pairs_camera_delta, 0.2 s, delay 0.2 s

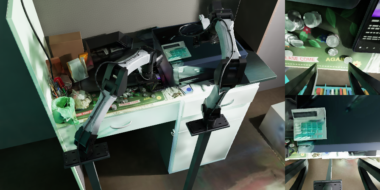R 305 -255 1309, -11 28 95, 97 -18 17, 98. L 18 -29 1442, -4 72 70, 94 -22 27, 59. Camera 1102, 0 -67 -74

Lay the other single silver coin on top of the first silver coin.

R: position x=+0 y=+0 z=+0 | L: position x=+9 y=-22 z=-29 rotation rx=+3.1 ry=+1.5 rz=-1.4 grip=+1
